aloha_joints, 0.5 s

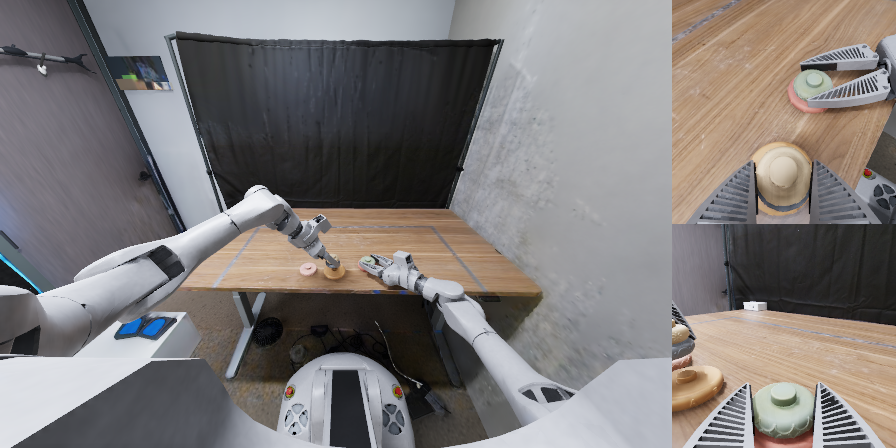R joints -78 -16 -5 -71 9 3 40, 420 -106 35, 75 63 -20, 64 -77 0, 64. L joints 36 38 49 -95 -33 66 -31, 373 44 74, 33 -47 -82, -82 -58 0, 55. Base. Camera -235 26 588, 87 1 -49, 0 -100 -1
[0.620, 0.657, 0.855, -1.666, -0.573, 1.149, -0.548, 0.46, -1.354, -0.275, -0.079, -1.246, 0.152, 0.060, 0.691, 0.54, 0.000, 0.000, 0.000]

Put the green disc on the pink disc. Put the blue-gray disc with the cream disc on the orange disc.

[0.652, 0.695, 0.855, -1.674, -0.574, 1.109, -0.556, 0.35, -1.354, -0.275, -0.079, -1.246, 0.152, 0.060, 0.691, 0.41, 0.000, 0.000, 0.000]
